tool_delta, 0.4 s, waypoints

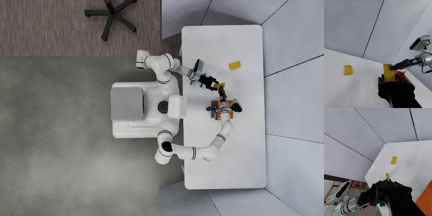R 395 1824 189, 3 57 82, 56 67 -48, 3. L 363 1845 203, 89 28 -37, -23 -43 -87, 43. Camera 2007, 0 100 3, 100 0 0

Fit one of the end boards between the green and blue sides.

R501499500500500500497 L499500500500500499515
